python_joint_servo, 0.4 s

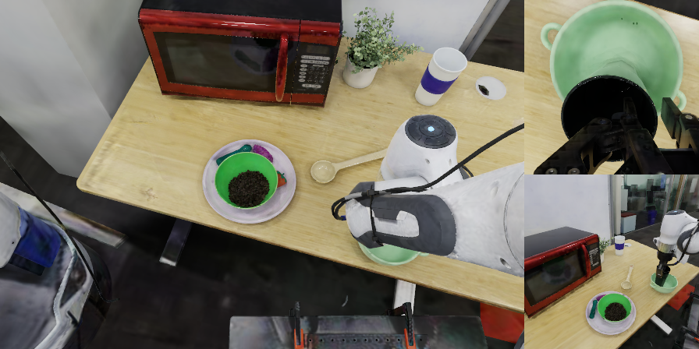R joints -8 -7 3 -160 -12 155 4, 375 -43 111, 0 -9 -100, 0 100 -9, 31. Camera 82 233 889, 46 -1 -89, -1 -100 0
arm.servo_j([-0.146, -0.117, 0.051, -2.800, -0.216, 2.706, 0.077])
arm.gripper.move(0.031)

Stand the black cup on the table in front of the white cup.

arm.servo_j([-0.147, -0.130, 0.051, -2.811, -0.216, 2.708, 0.076])
